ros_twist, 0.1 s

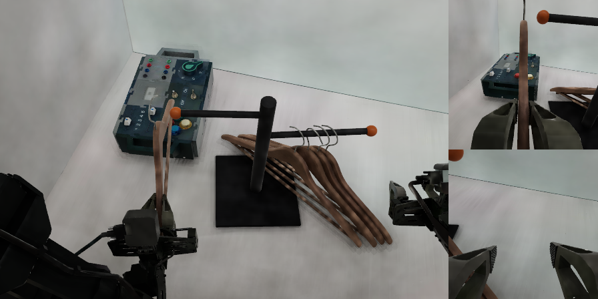R 330 -324 178, 86 13 -49, 16 -99 2, 59. L 199 171 221, 96 17 -21, 17 -98 2, 12. Camera -88 5 835, 56 8 -82, 14 -99 0

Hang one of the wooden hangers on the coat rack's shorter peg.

right_twist: {linear: {x: -0.004, y: 0.000, z: -0.002}, angular: {x: -0.03, y: 0.01, z: -0.02}}
right_gripper: {position: 0.060}
left_twist: {linear: {x: 0.000, y: 0.000, z: 0.000}, angular: {x: 0.00, y: 0.00, z: 0.00}}
left_gripper: {position: 0.000}
